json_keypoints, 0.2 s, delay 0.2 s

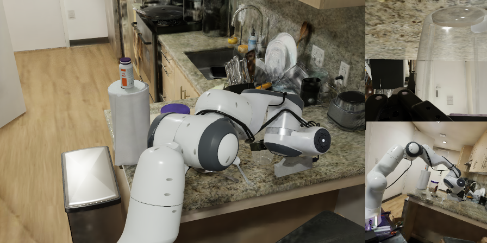R 721 -215 111, 69 48 -54, -56 83 1, 81. Camera -545 -202 912, 85 19 -50, 21 -98 0
{"arm": {"points": [637.4, -272.7, 175.2, 749.1, -256.8, 110.1, 692.0, -173.3, 111.1]}}

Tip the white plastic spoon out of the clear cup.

{"arm": {"points": [660.8, -274.4, 148.9, 769.1, -236.3, 102.5, 734.1, -186.2, 102.2]}}
